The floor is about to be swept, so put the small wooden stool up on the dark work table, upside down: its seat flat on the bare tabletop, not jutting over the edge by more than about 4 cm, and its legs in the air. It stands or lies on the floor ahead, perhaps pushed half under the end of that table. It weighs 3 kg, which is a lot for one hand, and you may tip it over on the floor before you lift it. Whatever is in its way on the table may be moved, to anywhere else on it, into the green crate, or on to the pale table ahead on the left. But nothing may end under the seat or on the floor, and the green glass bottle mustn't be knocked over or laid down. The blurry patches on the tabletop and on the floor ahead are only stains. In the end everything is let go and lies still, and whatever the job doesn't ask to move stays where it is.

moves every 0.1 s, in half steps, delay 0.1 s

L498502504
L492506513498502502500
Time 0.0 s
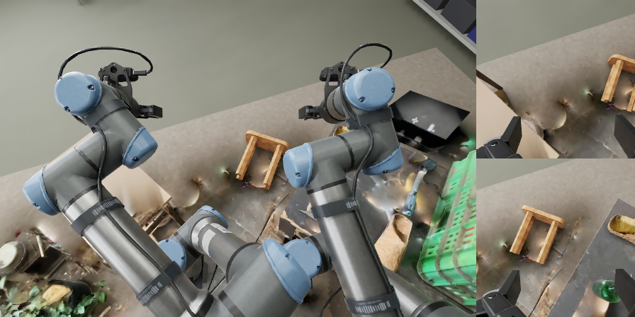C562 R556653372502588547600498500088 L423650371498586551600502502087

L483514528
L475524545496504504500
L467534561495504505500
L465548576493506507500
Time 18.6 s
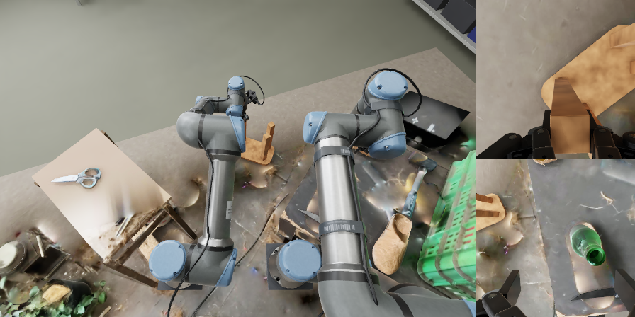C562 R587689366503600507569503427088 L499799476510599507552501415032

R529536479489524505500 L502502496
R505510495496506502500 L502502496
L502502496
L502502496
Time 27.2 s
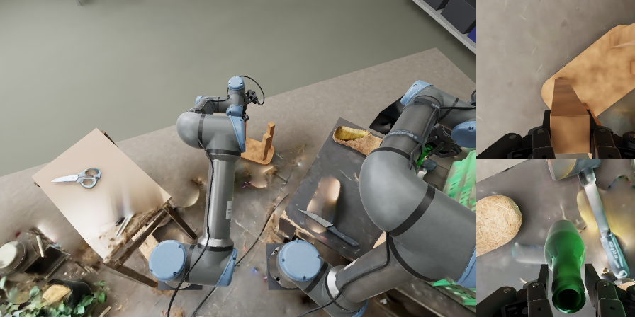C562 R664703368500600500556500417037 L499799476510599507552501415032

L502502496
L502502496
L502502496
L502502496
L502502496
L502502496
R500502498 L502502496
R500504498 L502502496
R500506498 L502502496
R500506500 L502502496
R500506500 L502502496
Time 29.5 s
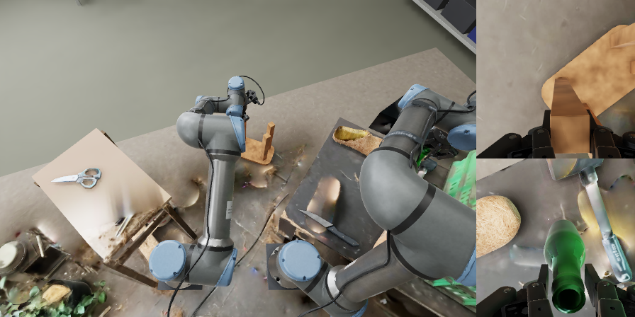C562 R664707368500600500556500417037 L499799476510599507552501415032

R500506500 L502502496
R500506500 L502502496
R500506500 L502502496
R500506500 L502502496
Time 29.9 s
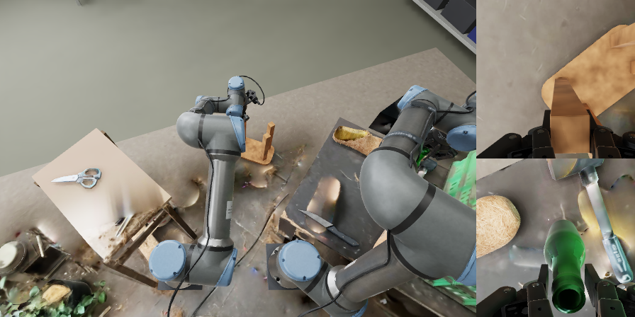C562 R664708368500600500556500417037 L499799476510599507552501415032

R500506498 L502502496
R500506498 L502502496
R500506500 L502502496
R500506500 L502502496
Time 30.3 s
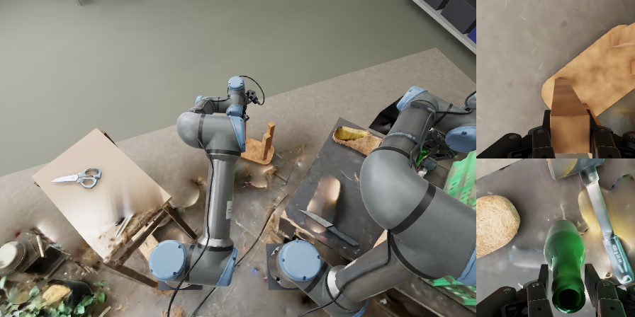C562 R664709368500600500556500417037 L499799476510599507552501415032

R500506500 L502502496
R500506500 L502502496
R500504500 L502502496
L502502496
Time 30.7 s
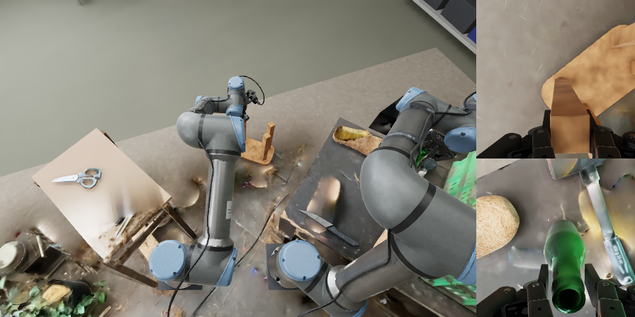C562 R664710368500600500556500417037 L499799476510599507552501415032

R500500500 L502502496
L502502496
L502502496
L502502496
R500500500500500500535 L502502496
R500500500500500500535 L502502496
R500500500500500500535 L502502496
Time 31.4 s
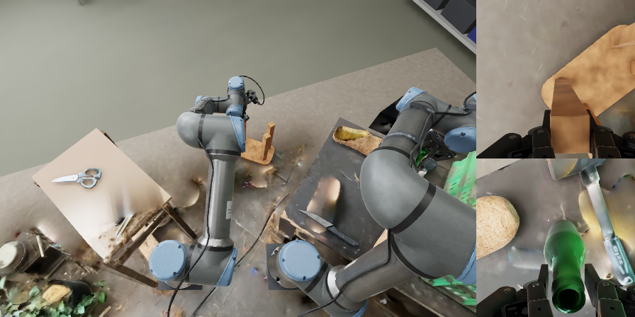C562 R664710368500600500556500417040 L499799476510599507552501415032

R500500500500500500529 L502502496
R500500500500500500516 L502502496
L502502496
L502502496
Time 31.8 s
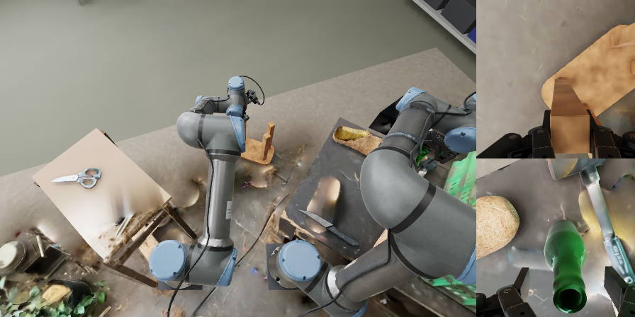C562 R664710368500600500556500417072 L499799476510599507552501415032

L502502496
L502502496
L502502496
L502502496
L502502496
L502502496
L502502496
L502502496
R500486500 L502502496
R500474500 L502502496
R500450500 L502502496
R500434500 L502502496
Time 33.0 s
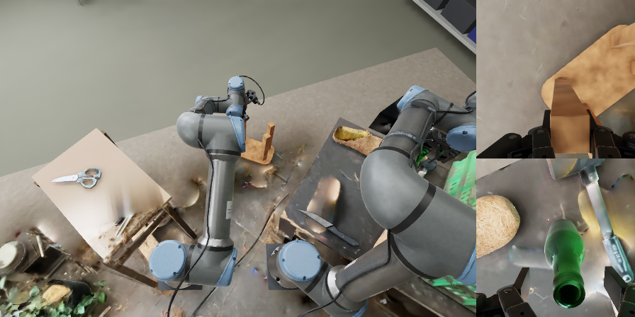C562 R664707368499600500556500417072 L499799476510599507552501415032

R487410509 L502502496
R474398515 L502502496
R444404532 L502502496
R427420542 L502502496
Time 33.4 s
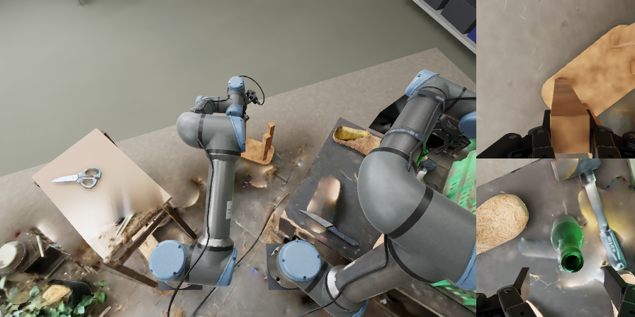C562 R661692370499600500556500417072 L499799476510599507552501415032

R412432550 L502502496
R414430550 L502502496
R412430550 L502502496
R414430550 L502502496
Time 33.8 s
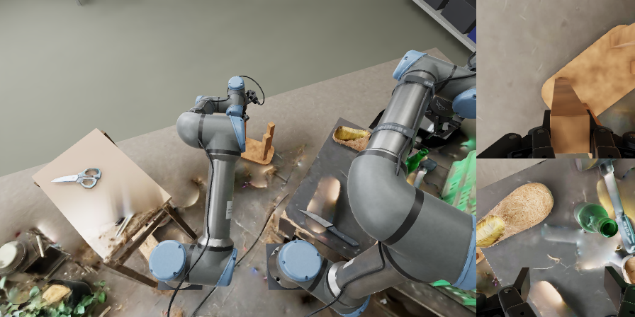C562 R646680379499600500556500417072 L499799476510599507552501415032

R422438543 L502502496
R431446538 L502502496
R459468521 L502502496
R483484510 L502502496
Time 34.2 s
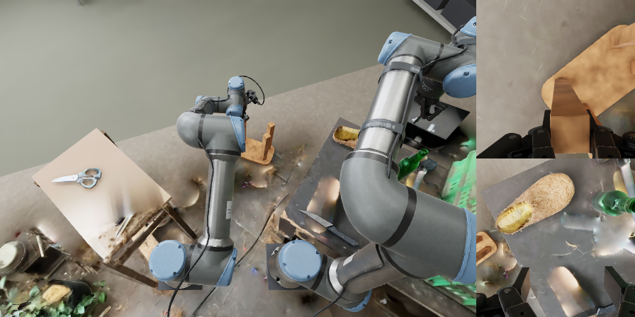C562 R632670386500600500556500417072 L499799476510599507552501415032

R500496500 L502502496
R500496500 L502502496
L502502496
L502502496
L502502496
L502502496
R494512515500500502500 L502502496
R473550561499500508500 L502502496
R437608626496498518500 L502502496
R395668679493498527500 L502502496
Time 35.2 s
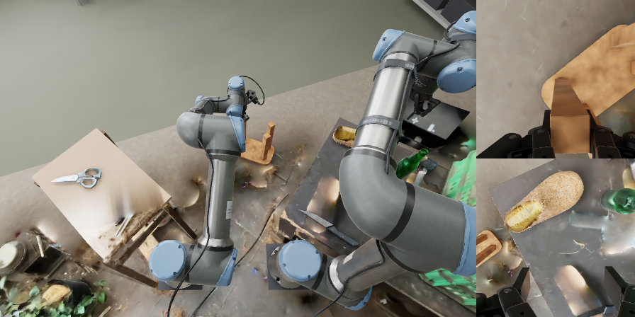C562 R628674393497600500556501417072 L499799476510599507552501415032

R353718706488498533500 L502502496
R394654637491500523500 L502502496
R366676631489500525500 L502502496
R326714631485500528500 L502502496
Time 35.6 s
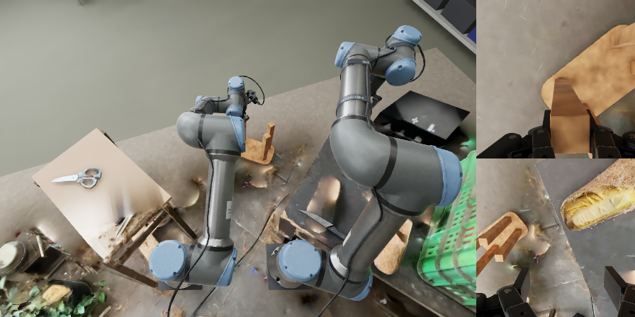C562 R607705423480598494556506417072 L499799476510599507552501415032

R342692612485500522500 L502502496
R333694583483500522500 L502502496
R313712565479502522500 L502502496
R333690553482500520500 L502502496
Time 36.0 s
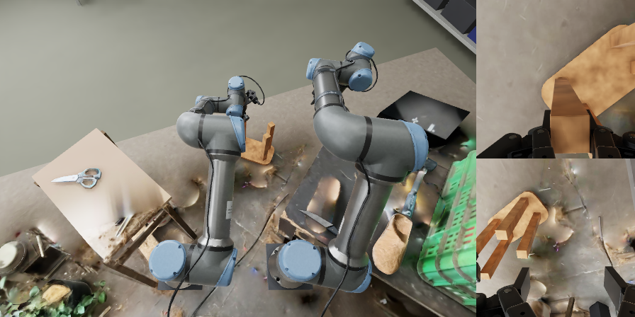C562 R578740442466593485555507417072 L499799476510599507552501415032

R350670527482502516500 L502502496
R356662509482502516500 L502502496
R333688503478502518500 L502502496
R396616494485500510500 L502502496
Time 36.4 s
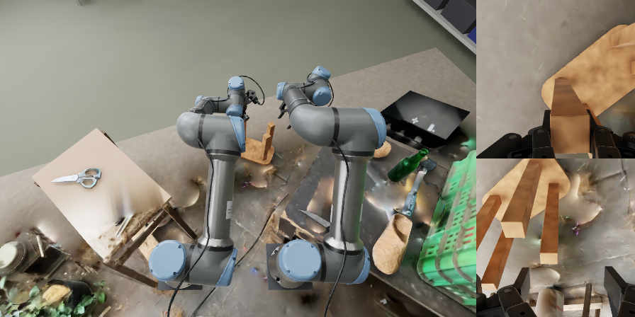C562 R547774448455585474553502415072 L499799476510599507552501415032

R454554495494500503500 L502502496
R488516497 L502502496
R498506498 L502502496
L502502496
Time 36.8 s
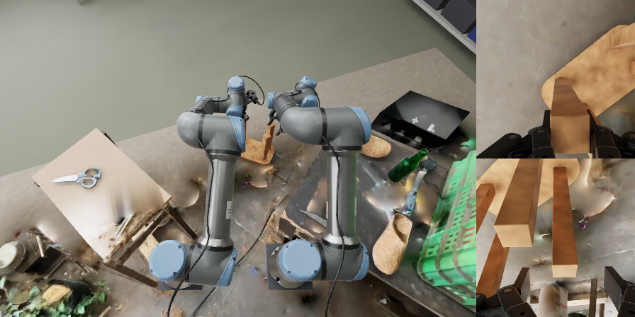C562 R538785447452583470553500415072 L499799476510599507552501415032

L502502496
L502502496
L502502496
L502502496
L502502496
R495512495500500500484 L502502496
R489522491500500500484 L502502496
R485528488500500502485 L502502496
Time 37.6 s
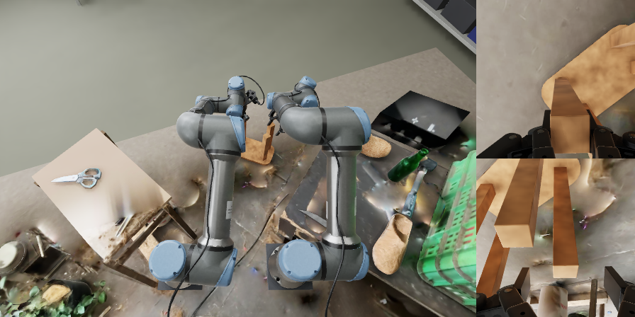C562 R537786447452583470553500415064 L499799476510599507552501415032

R485528490 L502502496
R491518495 L502502496
R491518493 L502502496
R491516493 L502502496
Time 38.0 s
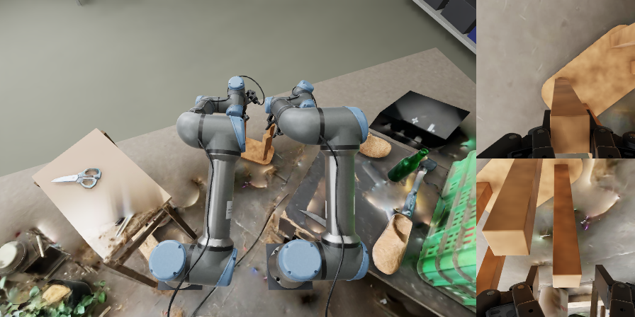C562 R535790446452582470553501415056 L499799476510599507552501415032

R489522491 L502502496
R491518493 L502502496
R491518493 L502502496
R493514495 L502502496
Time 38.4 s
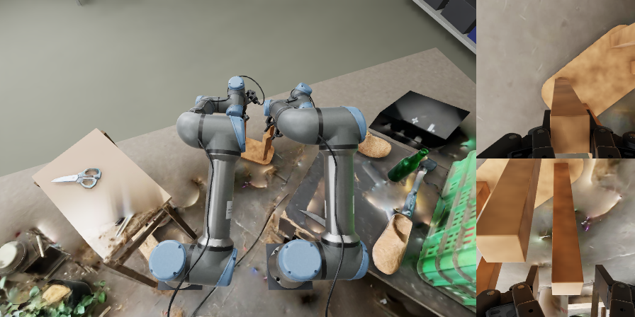C562 R534793444452582470553501415056 L499799476510599507552501415032

R493512495 L502502496
R495512495 L502502496
R495512495 L502502496
R495512495 L502502496
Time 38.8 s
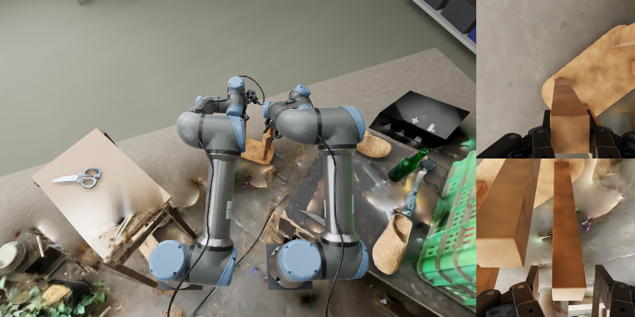C562 R532794444452582470553501415056 L499799476510599507552501415032

R495510495 L502502496
R495510495 L502502496
R496508496 L502502496
R496508496 L502502496
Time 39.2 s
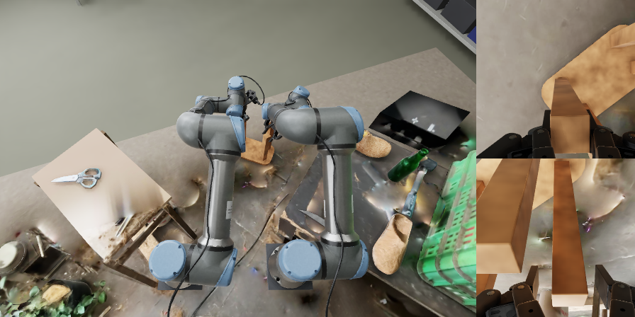C562 R531796443452582470553501415056 L499799476510599507552501415032

R496508496 L502502496
R496508498 L502502496
R496506498 L502502496
R496506498 L502502496
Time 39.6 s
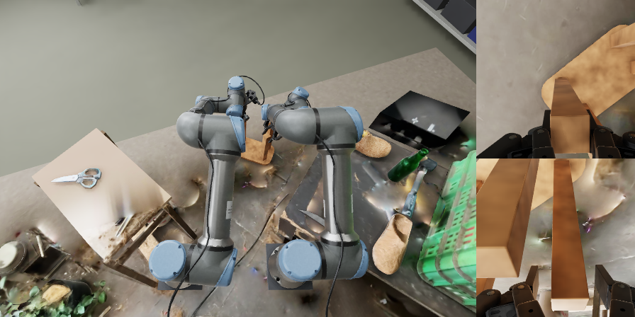C562 R531797443452582470553501415056 L499799476510599507552501415032

R496506498 L502502496
R496506496 L502502496
R498506496 L502502496
R498506496 L502502496
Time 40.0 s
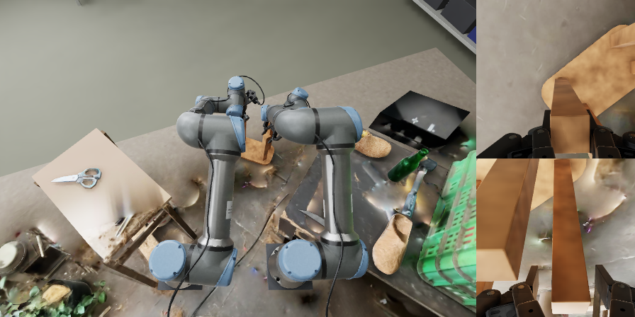C562 R530798442452582470553501415056 L499799476510599507552501415032

R498506498 L502502496
R496506498 L502502496
R496506498 L502502496
R498504498 L502502496
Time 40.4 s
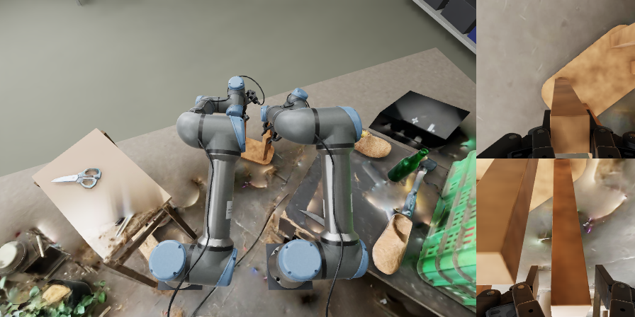C562 R530799442452582470553501415056 L499799476510599507552501415032

R498504498 L502502496
L502502496
L502502496
L502502496
L502502496
L502502496
L502502496
L502502496
R500500500500500500460 L502502496
R500500500500500500460 L502502496
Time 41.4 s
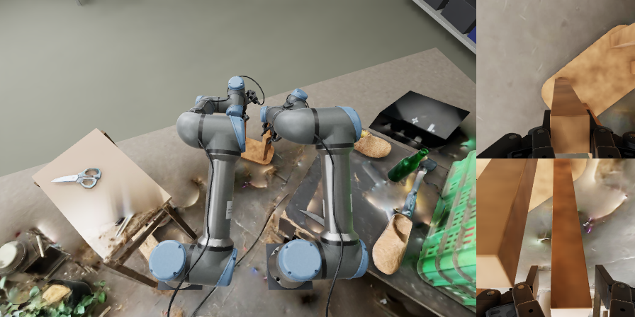C562 R530800442452582470553501415056 L499799476510599507552501415032

R500500500500500500460 L502502496
R500500500500500500460 L502502496
R504496496500500500468 L502502496
R504496498500500500468 L502502498
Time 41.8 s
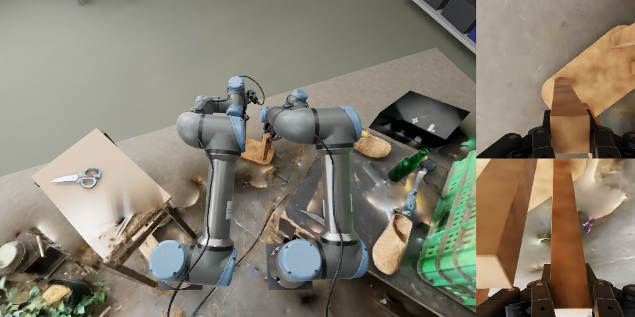C562 R530800442452582470553501415032 L499799476510599507552501415032

R504496498500500500468 L502502498
R504496498
R504496500
R504496500
R504496500
R504496500
R504496500
R504496500
R504496500
R504496500
R504496500
R504496500
R504496500
R502494500 L502498498
R502492500 L502496498
R504484498 L503486494
R504474496 L503478492
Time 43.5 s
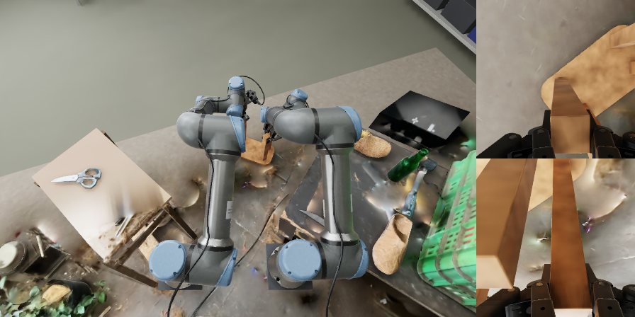C562 R530800441452582470553500415032 L499799476510599507552501415032

R507458495 L505462491
R507444495 L507446493
R509428489 L510428487
R510418485 L512418483
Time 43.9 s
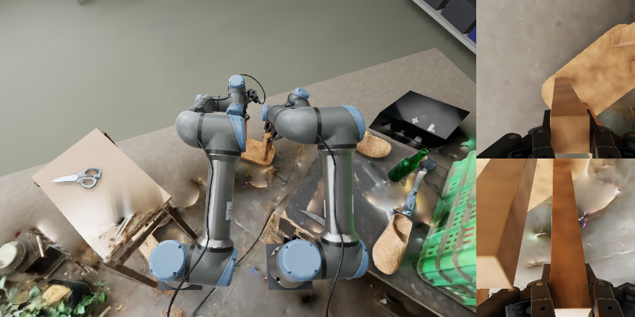C562 R531794439452582469553500415032 L500793474510599506552500414032

R512398479502502500490 L516398480
R513386473502504500490 L519386476500502500490
R516376468502506500490 L521376472500504500490
R516378468 L523378473502506500490
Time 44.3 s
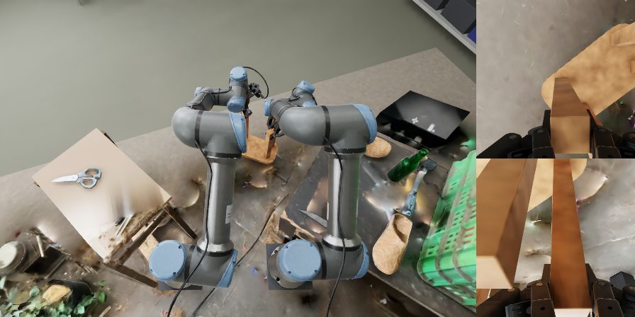C562 R532780435452582470552500415032 L502779470510599505552500414032

R518378466502506500490 L526378471502506500490
R518380466 L526378471
R521378462502506500490 L528376467502504500490
R523380462 L528378467
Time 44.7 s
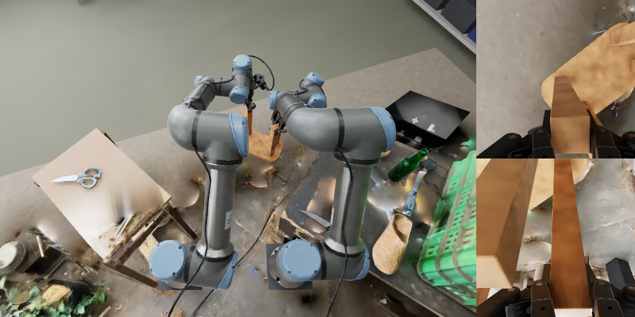C562 R536757427451582472549500413032 L506757463510599504549499413032

R525380461500506500490 L532378465502504498490
R527382461 L532380465502504498490
R529384457502506500490 L537380462502506498490
R533386456502506500490 L541380462504506500490
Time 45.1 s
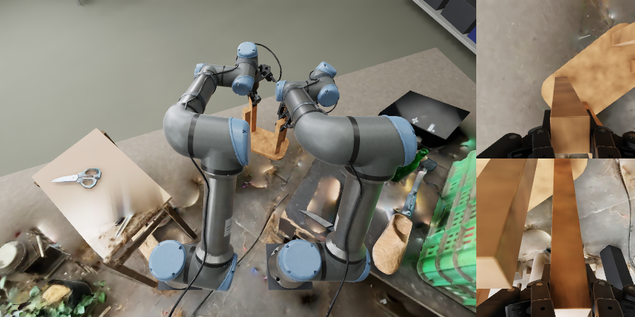C562 R540736420450582473547499412032 L512737456510599504547499412032

R536386454502506500490 L543382461
R538386454 L543384459502504500490
R540390452502504500490 L547386457
R542392451502506500490 L549388455502506500490
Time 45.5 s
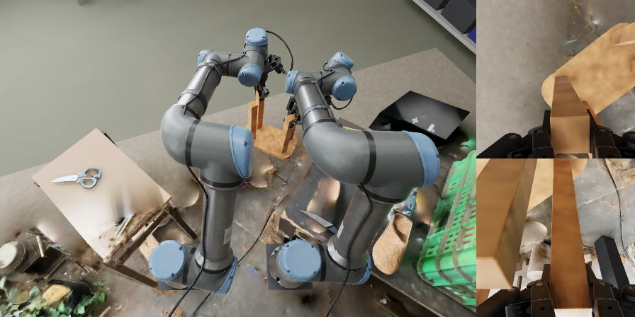C562 R546717411449582474544499410032 L519717448510599504544499410032

R548396447502506500490 L556392452504506500490
R551398445502506500490 L556394450504506498490
R557404442 L563400447
R559406440502506500490 L565404445502504498490
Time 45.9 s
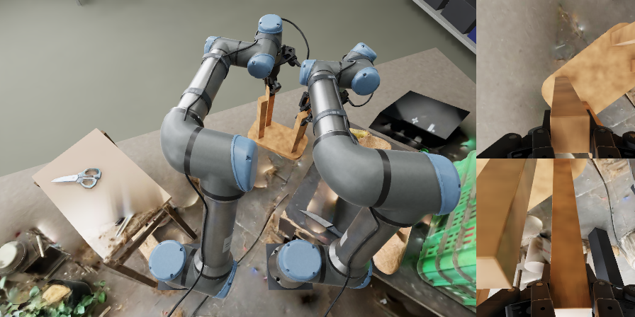C562 R555700401448582476541499409032 L529700439510599504541499409032

R566414437 L573410442
R568420433502506500490 L575416440502506500490
R547448457 L549444461
R520474482 L522470484
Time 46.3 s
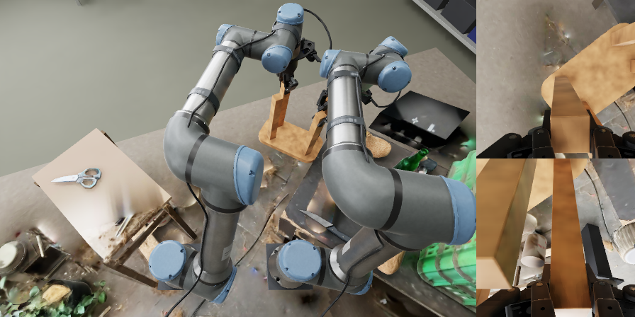C562 R566686390447582478538500408032 L541686429510599503538499408032

R500492502 L500488502
R500494502 L498490502
R500494500 L500490502
R500494500 L500490502
R500494500 L500490502
R500494500 L500490502
R509490493 L507484495
R516486486 L516478488
R520484480 L522476482
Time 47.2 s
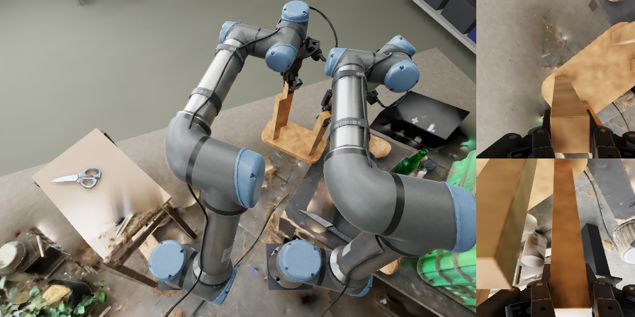C562 R568684388447582479538500407032 L543684427510599504538500407032

R521486478 L522478482
R521486478500502500490 L522478482502502500490
R523486478 L524476481
R523486478 L524476483
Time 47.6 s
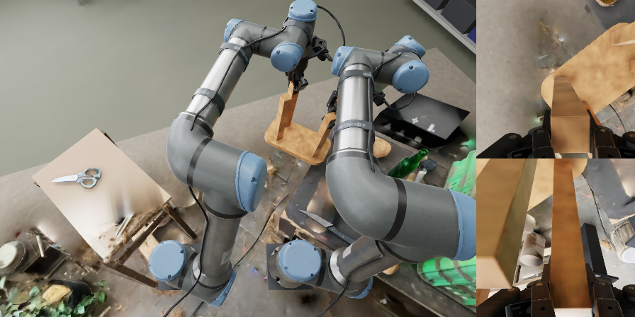C562 R571681385447582479537501407032 L547681424510599504537500407032

R520488482 L520480484
R520490480 L520482484502502500490
R521492478500502500490 L522486482
R525492477 L525486479
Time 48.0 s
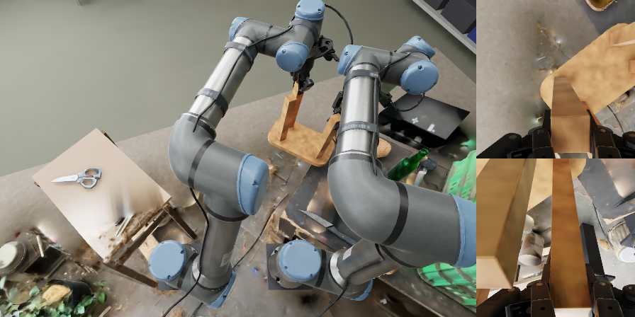C562 R574680382447582479537501407032 L550679422510599504537500407032

R525492477 L525486479
R525492477 L525486479500502500490
R525492477500502500490 L526486481
R525492477 L526488481
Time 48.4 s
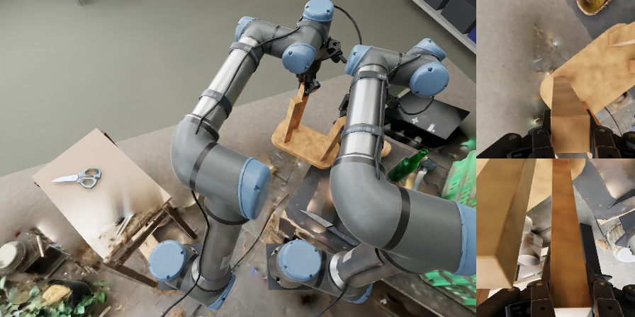C562 R578678378447582480536501407032 L555677418510599504536500407032

R518496482 L520494486
R518498482 L520496484500502500490
R520498480500502500490 L522498484
R525500475 L529498479
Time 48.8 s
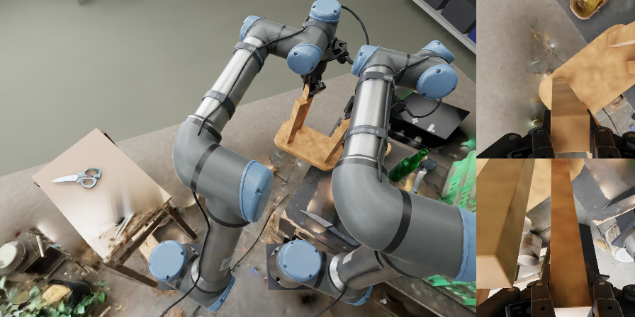C562 R582677375446582481535501406032 L559675414510599504535500406032

R525500475 L527500479
R523500474 L526500481502502500490
R525500475500502500490 L527500479
R523500476 L526500481
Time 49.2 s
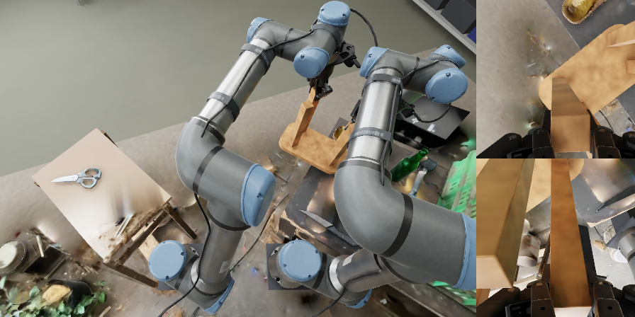C562 R587677371446582481534501406032 L564675411510599504534501406032

R518500482 L518498484
R516502482 L520500486
R520504480 L522502484500502500490
R525506475500502500490 L529504479
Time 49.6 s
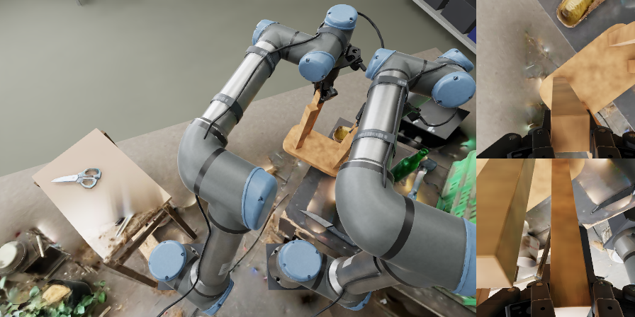C562 R590677368446582482534502406032 L568675408510599505534501406032

R523508474 L527506479
R523508474 L527506479
R525508477498502500490 L526506481500502500490
R525508477 L528506481
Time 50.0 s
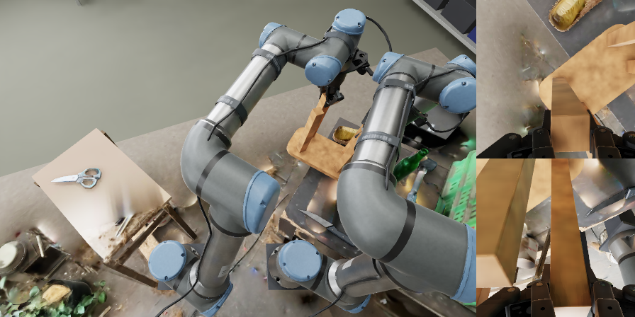C562 R595678364446582483533502406032 L572676404510599504533501406032

R516506482 L520506486
R516510482 L518508486
R518512482500502500490 L520510484502502500490
R523514476 L526510481
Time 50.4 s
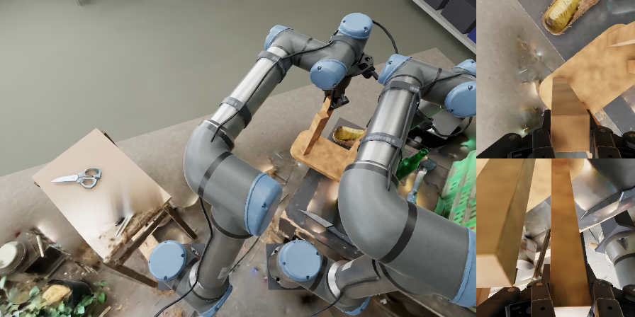C562 R598679361446582483532501405032 L576677401510599504532501405032

R523514476 L526512481
R523512476 L524512481
R523512476500502502490 L526512481500502500490
R523514476 L526512481
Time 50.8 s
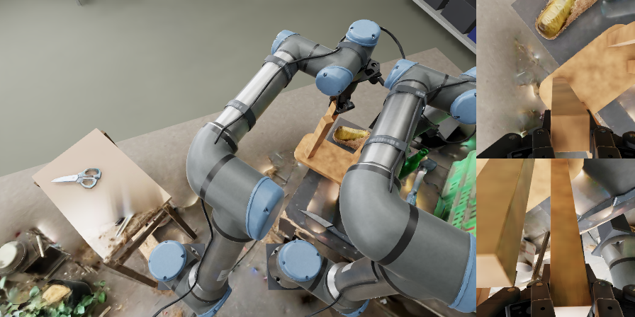C562 R602681357446582484531502405032 L580679397510599505531501405032

R516512482 L518510486
R516512484 L518512488
R516516484 L518514486
R523518478 L524518481
